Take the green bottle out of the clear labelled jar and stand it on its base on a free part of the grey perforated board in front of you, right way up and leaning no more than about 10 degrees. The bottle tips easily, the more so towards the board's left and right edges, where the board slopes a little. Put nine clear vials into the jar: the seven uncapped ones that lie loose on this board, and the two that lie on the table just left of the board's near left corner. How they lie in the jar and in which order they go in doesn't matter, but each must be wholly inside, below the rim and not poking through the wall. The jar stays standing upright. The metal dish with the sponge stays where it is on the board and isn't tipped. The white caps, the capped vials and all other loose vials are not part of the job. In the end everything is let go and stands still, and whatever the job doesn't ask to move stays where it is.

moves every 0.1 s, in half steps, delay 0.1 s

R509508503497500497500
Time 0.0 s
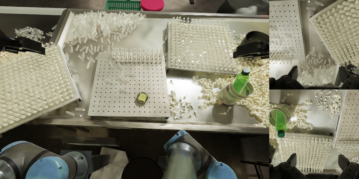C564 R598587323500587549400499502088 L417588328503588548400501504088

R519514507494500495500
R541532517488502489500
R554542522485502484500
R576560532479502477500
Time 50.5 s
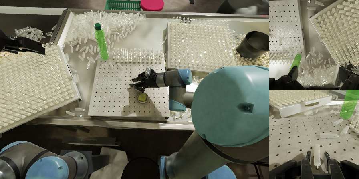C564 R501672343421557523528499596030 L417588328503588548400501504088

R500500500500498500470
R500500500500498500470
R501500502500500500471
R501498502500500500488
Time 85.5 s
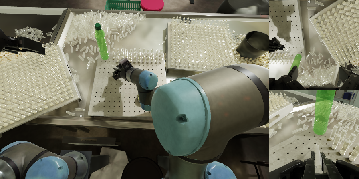C564 R478664364446558561573497568014 L417588328503588548400501504088

R587466483494500493490
R624462474488500489490
R643466468483500486490
R660468463481502485490
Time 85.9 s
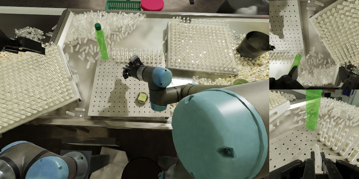C564 R491659362448562559573497568014 L417588328503588548400501504088

R660472463480500483490
R663472465480500483490
R663472465480500481490
R662472463480500483490
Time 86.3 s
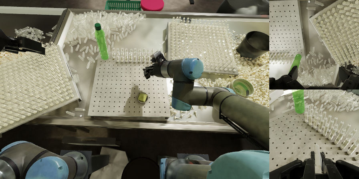C564 R524653354456575549573498568014 L417588328503588548400501504088

R662472463480500483490
R663470465480500483490
R663470465480500481490
R663472465480500481490
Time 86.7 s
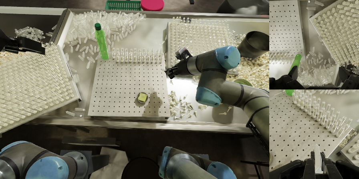C564 R553648347465585539573499569014 L417588328503588548400501504088

R665472464480500481490
R663472465480500483490
R665472464480500483490
R663472465480500483490
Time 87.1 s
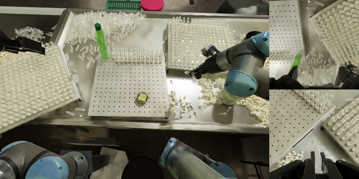C564 R583643341475593527572499569014 L417588328503588548400501504088

R665472464480500481490
R662472463480500481490
R664474462480500483490
R656474464480500483490
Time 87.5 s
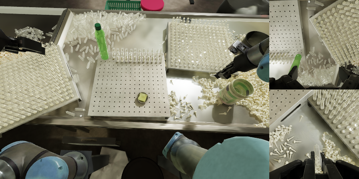C564 R612638334486598515572499569014 L417588328503588548400501504088

R649476467481500485490
R627488471483500486490
R613502473486500487490
R582536480491500490490
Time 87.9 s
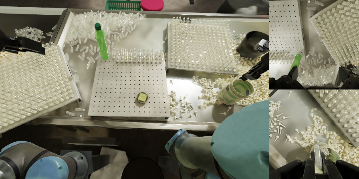C564 R638634329496600504572500569014 L417588328503588548400501504088

R567558487493500492490
R533590492
R517602495
R501600498
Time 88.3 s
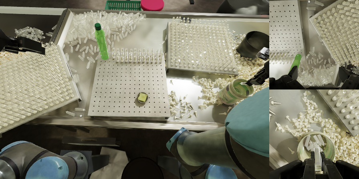C564 R648645327501600500572499569014 L417588328503588548400501504088

R501584498
R501568498
R499562498
R501548498
